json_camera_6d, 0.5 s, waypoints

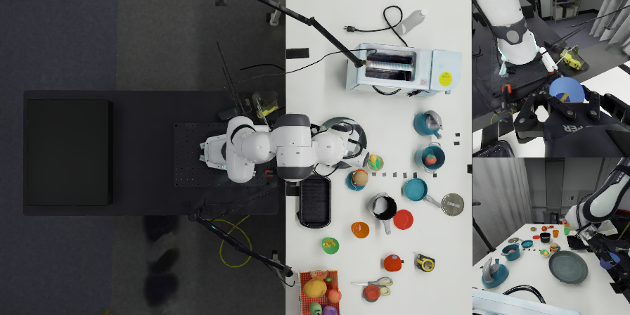R 277 -99 1870, -71 -32 63, 43 -90 2, 78. Camera 1992, 2 -1 -100
{"arm": {"position": [0.277, -0.099, 1.870], "rotation": [-0.560, -0.284, -0.778, 0.426, -0.904, 0.024], "gripper": 0.078}}

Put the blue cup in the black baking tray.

{"arm": {"position": [0.339, -0.095, 1.878], "rotation": [-0.795, 0.132, -0.592, -0.021, -0.981, -0.191], "gripper": 0.037}}
